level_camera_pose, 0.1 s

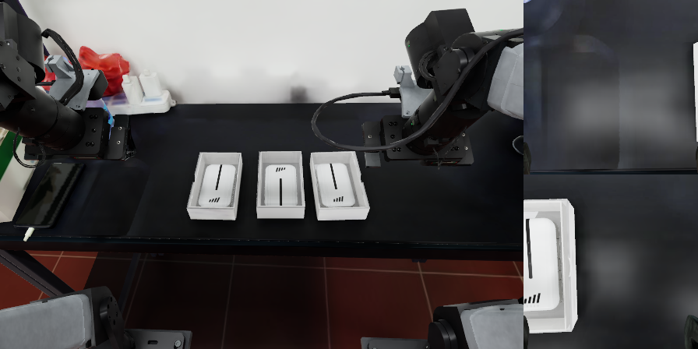R 206 395 360, 1 92 38, 100 -1 -2, 97. L -274 362 370, 1 88 48, 100 1 -4, 97. Camera 519, -3 76 65, 100 4 0
R551599340501592538600499498097 L432590343501588548600501496097

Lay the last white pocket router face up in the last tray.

R560597336500592540600500499098 L432590343501588548600501496098
